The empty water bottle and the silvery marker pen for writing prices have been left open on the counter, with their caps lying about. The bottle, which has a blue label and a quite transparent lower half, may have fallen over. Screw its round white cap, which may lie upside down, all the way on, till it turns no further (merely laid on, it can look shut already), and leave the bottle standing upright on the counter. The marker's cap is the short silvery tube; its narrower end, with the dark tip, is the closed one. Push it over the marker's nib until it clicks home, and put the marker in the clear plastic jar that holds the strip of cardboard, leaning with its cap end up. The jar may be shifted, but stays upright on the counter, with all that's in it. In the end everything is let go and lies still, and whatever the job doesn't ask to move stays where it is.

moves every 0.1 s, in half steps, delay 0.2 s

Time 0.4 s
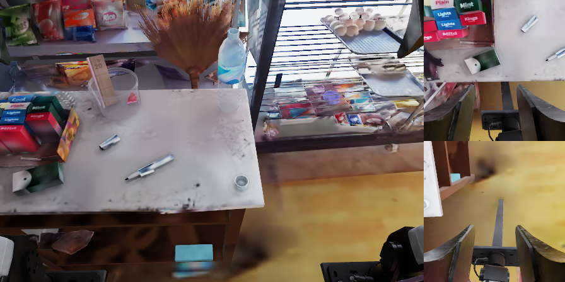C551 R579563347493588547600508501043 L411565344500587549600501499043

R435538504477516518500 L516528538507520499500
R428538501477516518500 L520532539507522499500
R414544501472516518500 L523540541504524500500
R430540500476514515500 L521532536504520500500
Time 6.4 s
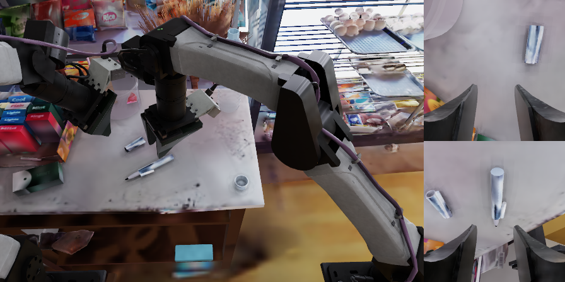C551 R469623341492600498556503417041 L436620356535585540575501433040

R497492503496500509500 L516488523513498490500
R493488506493500516500 L531476544528498482500
R509486510487504519500 L552468545539500471500
R516478518488508523500 L564460537544502465500
R511462525493506525500 L554454531538502469500
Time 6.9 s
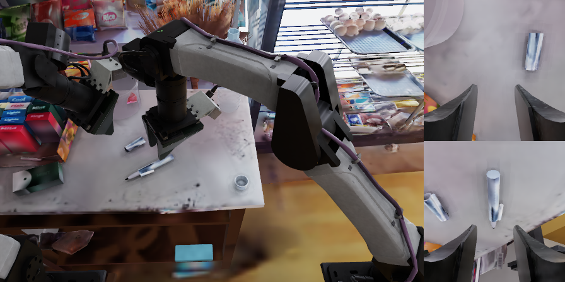C551 R471626339494600494555499417041 L439622359539580545574501433040

R492450523500502529500 L545448522534502473500
R471448511505496528500 L537450514529502478500
R468460499502494525500 L535462500524502480500
R471466496501494522500 L532466497521502483500
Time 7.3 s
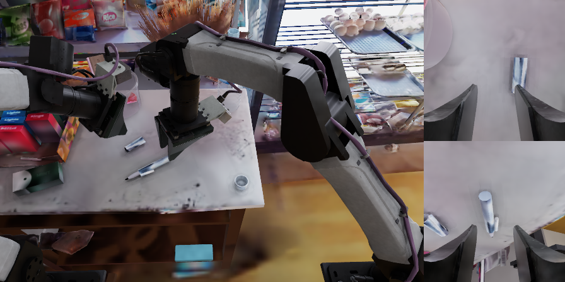C551 R475626342492599490551496414041 L445622359548571552573500432040

R476466496502494521500 L522464505517500486500
R476468496503494519500 L516464507516500488500
R474466495505492519500 L513466506513500490500
R469466495505492519500 L512472499510500491500
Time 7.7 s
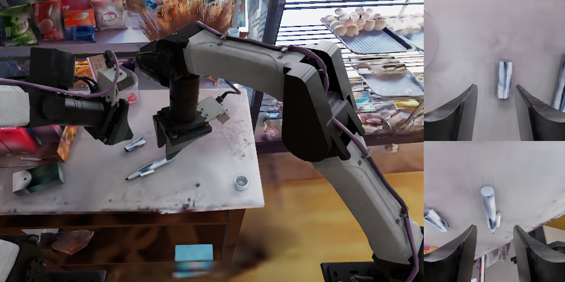C551 R474626341489599489551496414041 L449622356553566554572499430040

R468466493505492519500 L512474497510500491500
R468466493503492517500 L511476496510500493500
R469466495503492517500 L509472500510500493500
R472466499503494517500 L508468506510498493500
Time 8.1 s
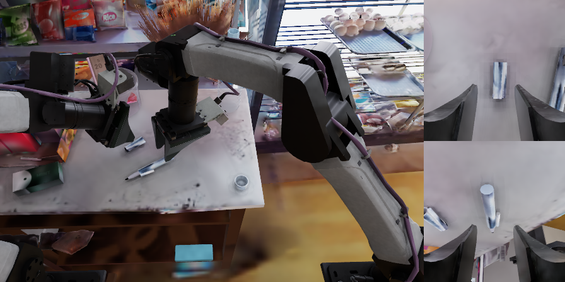C551 R473627341489599489552497415041 L450623354554565554571498430040

R476468500503494517500 L507468510511498494500
R480472500502494516500 L505468509510498493500
R480472500502494516500 L505470509510498493500
R480472500502494516500 L504470511509498495500
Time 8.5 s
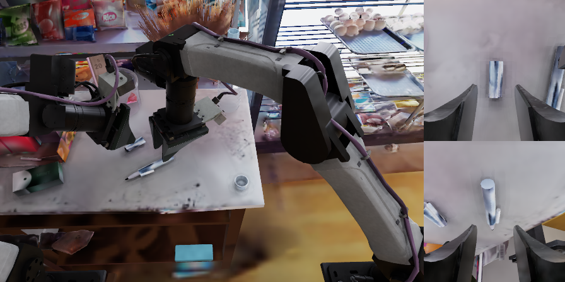C551 R472626340488599490553498415041 L450623354555564554571498430040

R481474503502496514500 L502474510509498495500
R486476502503498512500 L501484507505498498500
R489478504503498508500 L500492504
R495482502504500506500
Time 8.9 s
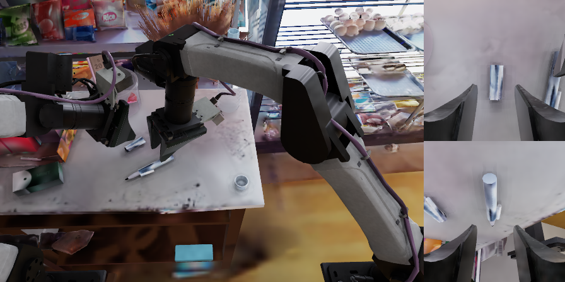C551 R470625340484598489555500416041 L451620355556561556572499430040

R499492502
hold
R503504499
R504508500
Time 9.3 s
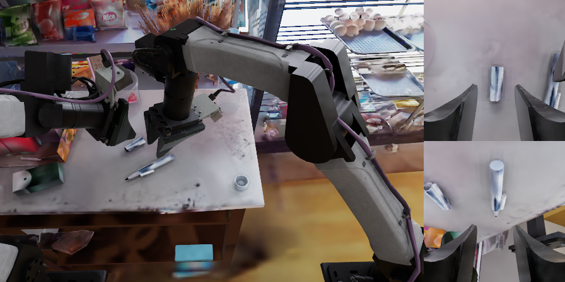C551 R468622340481598491555503417041 L451619355556561557572499430040

R505508498
R503504499
hold
hold
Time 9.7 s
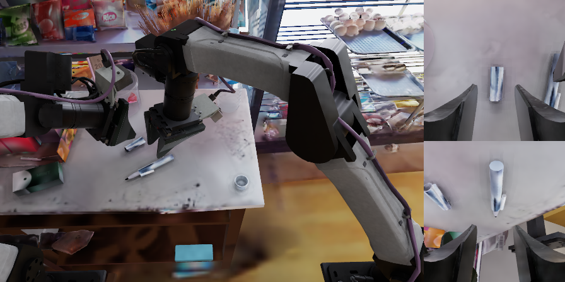C551 R469622340481598491555503417041 L451619355556561557572499430040

hold
R486510511505500504500 L502498516512504499500
R472520523510500511500 L506498531522508499500
R479542517508500508500 L505526524516508498500
R490556507501500503500 L501554507504508500500
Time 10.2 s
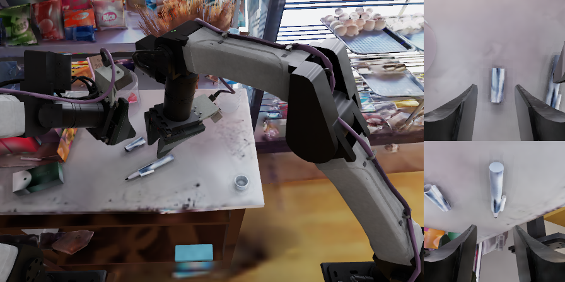C551 R468623341479597492555505417041 L451618357556558559572502430040

R497554501 L499572493495506502500
R495542502500500500500 L500558491495506502500
R497538501499500497500 L499548493496504500500
R497532501 L498544495496504500500
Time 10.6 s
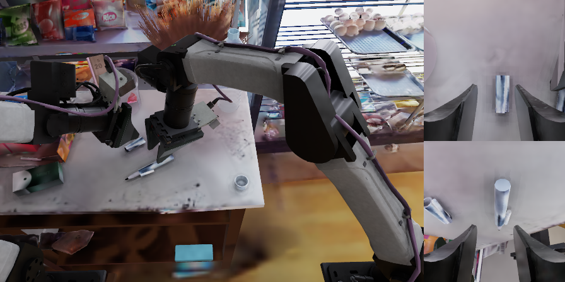C551 R468630341479597492555505417041 L452624357557557559570503429040

R502538496 L498546490493504501500
R504542495496500494500 L497546488493504501500
R504538495496500494500 L497538488493504501500
R502534496 L496538485493504501500
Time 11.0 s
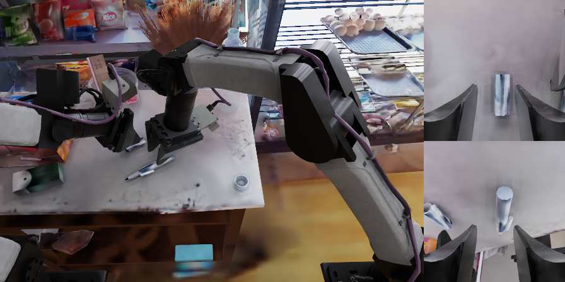C551 R467631341478597493555506417041 L452627357558557558570502429040

R504538495496500494500 L497538483491504500500
R505542493496500494500 L495542481490504502500
R505540493494500493500 L495542482488502501500
R505538493496500494500 L496536485491502500500
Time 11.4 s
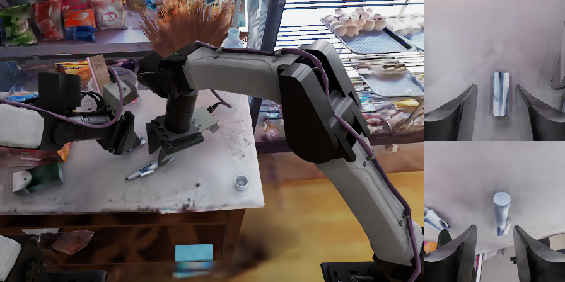C551 R468633341479597493555506417041 L452630357558558557570502428040

R504534495496500494500 L495530487493502501500
R504536495496500494500 L497528488493502501500
R504534495496500494500 L495526487493502501500
R504532495496500494500 L497526488493502501500
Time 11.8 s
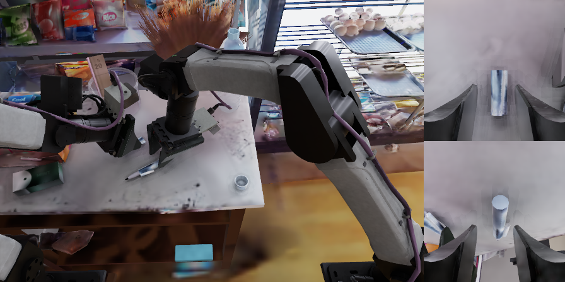C551 R468633341479597492555505417041 L452631356558558557569501428040

R504532495496500494500 L497524488493502501500
R504532495496500494500 L497514492
R504528495496500494500 L497506497
R502514496 L496504498
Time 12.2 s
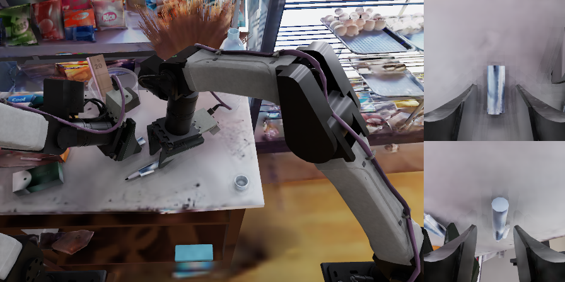C551 R468635341480598492555505417041 L452634355558560555569500428040

L499504497
L499504497
L499504497
L499504497
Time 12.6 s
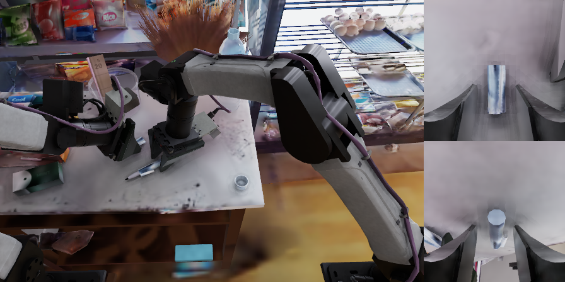C551 R468637340481598491555503417041 L452634355558560555569500427040

L499504497
L499504497
L499504497
L499504497
L499504497
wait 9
R503502499500500500460 L499502497500500500460
R503502499500500500460 L499502497500500500460
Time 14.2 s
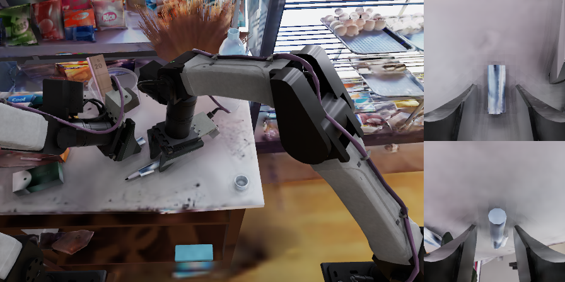C551 R468637340481598491555503417041 L452634355558560555569500427040

R504502502500500500479 L499502497499500502478
R503500503500500500487 L499518482490500502486
R503500503500500500487 L500506491496500500486
R503500503500500500487 L499506493496500500486
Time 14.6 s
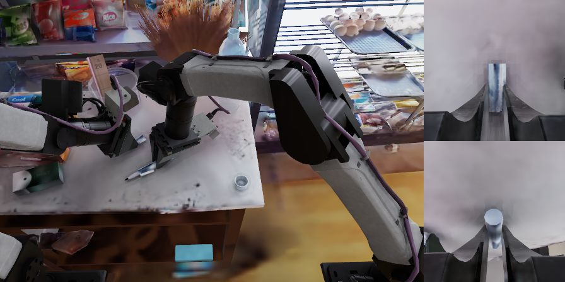C551 R468637340481598490556502417014 L451633356559559556568501427014

R503500503 L501504494
R503500503 L501504494
R503500503 L501504494
R503500503 L498504495
L498504495
L498504495
L501504494
L501504494
R502484496 L501508463479502502490
R505468493498498499490 L501514433462504501490
R505468493 L499514434462504501490
R498430519506502511490 L504478436458508497490
R488398543515504524490 L511442441456512491490
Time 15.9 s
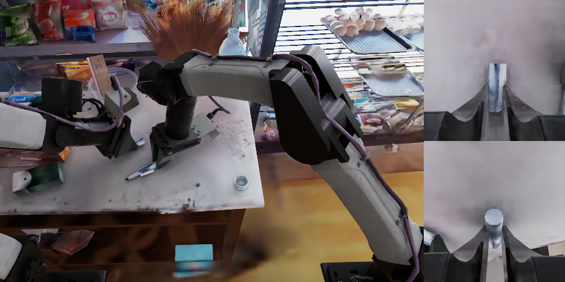C551 R468637340481598489556502417014 L451634353559562552568497427014

R498376565523506532490 L511400459453514483490
R509352583528510541490 L509360489460514478490
R504364570527508538490 L509374510479510478490
R506378555526506535490 L510388507483508479490
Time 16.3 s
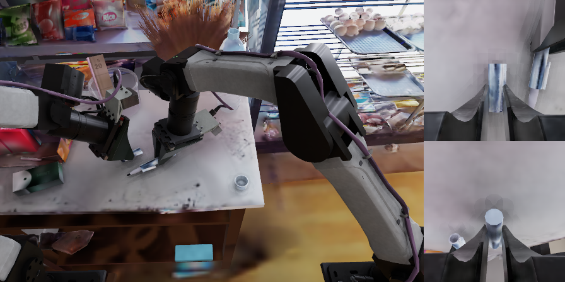C551 R470633343479597492554504416014 L451629346560573533566478428014

R506400542522504534490 L511410490476508481490
R513406539520504533490 L508396501476506481490
R517394545521506536490 L517378512482508481490
R519382552527506538490 L525376502483510484490
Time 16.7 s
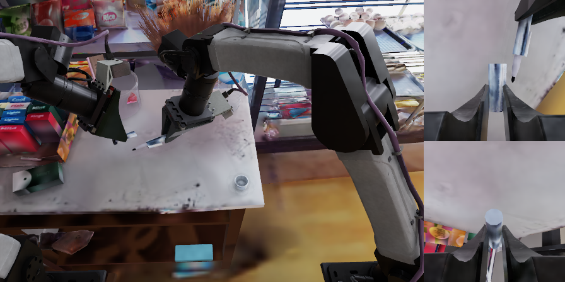C551 R475624350470595500548515414014 L451613347565574520563463431014

R516380548527506538490 L531386490480512485490
R522374545530506542490 L545382483480516487490
R527370543531506544490 L559376480481520489490
R537364540531508544490 L571380492490522489490
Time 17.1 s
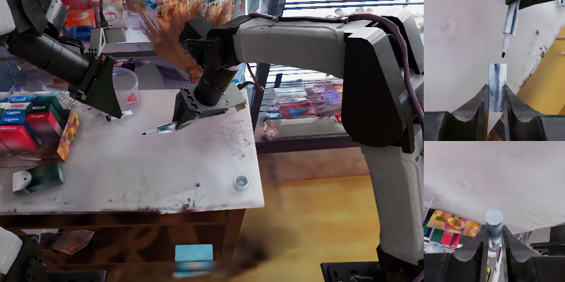C551 R481616356462592508541525412014 L452598349567574510560455434014

R539356541534508546490 L572392499499520488490
R532366532532506541490 L557424499501514487490
R523384521529504534490 L544448500501508487490
R511400514526500529490 L534462502501504487490
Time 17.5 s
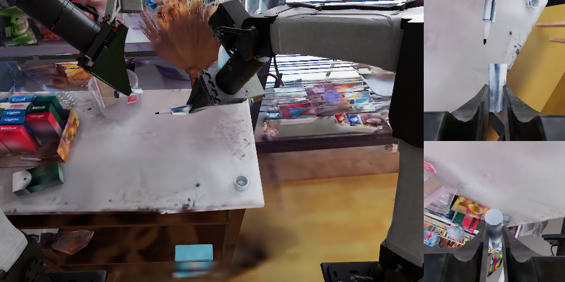C551 R490606361452586518531536412014 L461585350567574500553453429014

R509414510524500526490 L532464507506502487490
R507418510522500525490 L532464512508502486490
R504418511521498522490 L528462510510500487490
R503418512521498522490 L527464512510500487490
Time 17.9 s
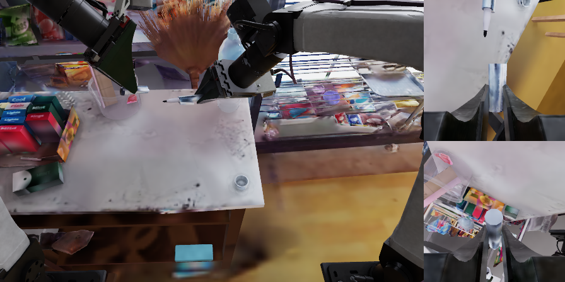C551 R493603361448583522527540412014 L463584349567574496551451430014

R505418509522500520490 L527466512508500486490
R508418508522500520490 L527466512510500487490
R510418507522500520490 L528468515510502487490
R505420509520500520490 L527468514510500487490
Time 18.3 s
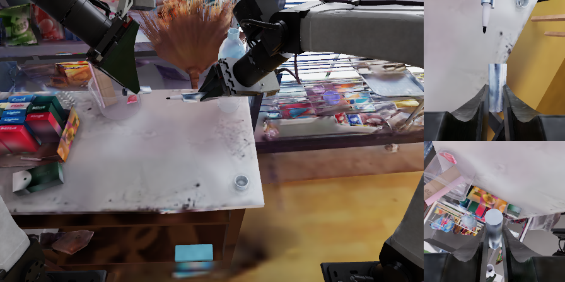C551 R495601361447582523525541413014 L464584349567574496551450430014

R501426507520498520490 L524468515510500487490
R495430507519498517490 L521466516510500487490
R496430505519498517490 L521466516510500487490
R495430507519498517490 L521466516510500487490
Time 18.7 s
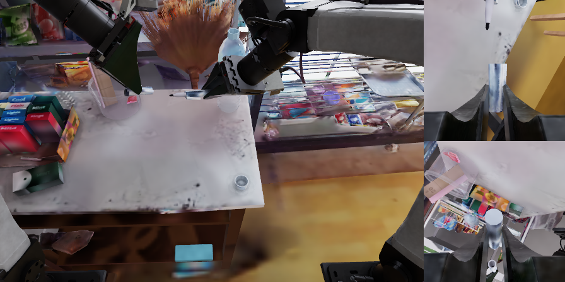C551 R496600362447581524524542413014 L465584349567574495551450430014

R495428507519498517490 L520466513510500487490
R495436507517498516490 L517470510509500489490
R498454505512498512490 L515480506507500490490
R498480504506498507490 L508488506505500493490
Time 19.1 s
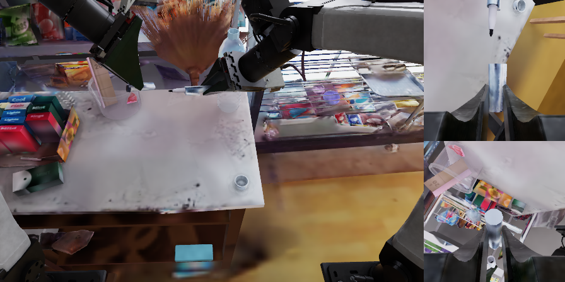C551 R496594362443577528522548415014 L466582350569572497549450429014

L504490506506500496490
R500506500 L502492505
R500506500 L500494504
R500506500 L498496504
